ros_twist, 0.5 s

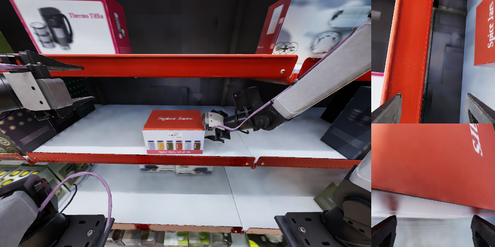R 318 -61 408, 46 72 -52, 75 -1 66, 69. L 183 256 623, 81 -59 -8, -16 -10 -98, 58. Camera -94 29 691, 85 -1 -53, -1 -100 1

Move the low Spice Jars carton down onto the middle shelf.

right_twist: {linear: {x: -0.006, y: 0.092, z: -0.003}, angular: {x: -0.01, y: 0.01, z: 0.01}}
right_gripper: {position: 0.069}
left_twist: {linear: {x: 0.009, y: 0.052, z: 0.110}, angular: {x: 0.03, y: -0.10, z: 0.20}}
left_gripper: {position: 0.065}
